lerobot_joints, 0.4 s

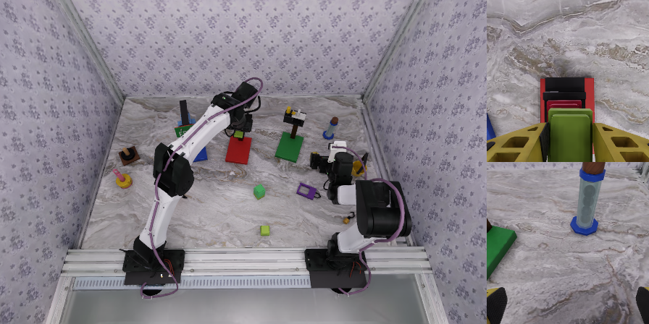R joints -3 88 21 41 2 -1, 379 -331 70, 89 -9 -45, -8 -100 4, 93. L joints -38 132 131 -64 -11 -22, 461 13 153, 45 -8 -89, -18 -98 -1, 31. Camera -169 -1 957, 50 0 -86, 0 -100 -1
{"right_j1.pos": -3.0, "right_j2.pos": 88.2, "right_j3.pos": 20.6, "right_j4.pos": 41.3, "right_j5.pos": 2.2, "right_j6.pos": -1.0, "right_grip.pos": 100, "left_j1.pos": -37.6, "left_j2.pos": 131.9, "left_j3.pos": 131.3, "left_j4.pos": -63.9, "left_j5.pos": -11.2, "left_j6.pos": -22.4, "left_grip.pos": 33}

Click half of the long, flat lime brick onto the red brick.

{"right_j1.pos": -3.0, "right_j2.pos": 88.2, "right_j3.pos": 20.6, "right_j4.pos": 41.3, "right_j5.pos": 2.2, "right_j6.pos": -1.0, "right_grip.pos": 100, "left_j1.pos": -37.3, "left_j2.pos": 131.3, "left_j3.pos": 129.0, "left_j4.pos": -62.1, "left_j5.pos": -11.2, "left_j6.pos": -22.7, "left_grip.pos": 20}
